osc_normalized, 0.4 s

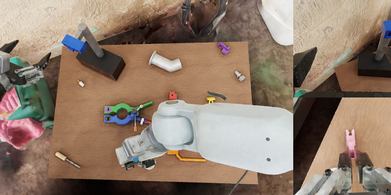R 178 -62 134, -21 44 -87, 90 43 0, 8. L 451 172 340, 85 -28 -44, -35 -93 -9, 94. Camera 147 -199 967, 26 11 -96, 3 -99 -11

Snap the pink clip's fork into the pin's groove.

[0.177, -0.228, 0.019, -0.003, -0.008, -0.130, 1.00, -0.098, -0.121, -0.137, 0.101, 0.124, -0.168, -0.84]
